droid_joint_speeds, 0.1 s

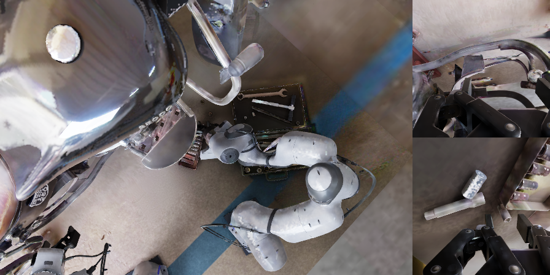R joints -90 51 64 -145 -136 152 115, 481 -308 -2, 55 1 -83, 40 87 28, 41. L joints 4 -62 8 -160 3 126 6, 348 323 367, 47 1 -88, -2 100 0, 89. Camera 314 -201 1399, 8 -6 -100, -50 -87 1

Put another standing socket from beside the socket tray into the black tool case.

[0.00, 0.00, 0.00, 0.00, 0.00, 0.00, 0.00, 0.58, 0.00, 0.00, 0.00, 0.00, 0.00, 0.00, 0.00, 0.00]
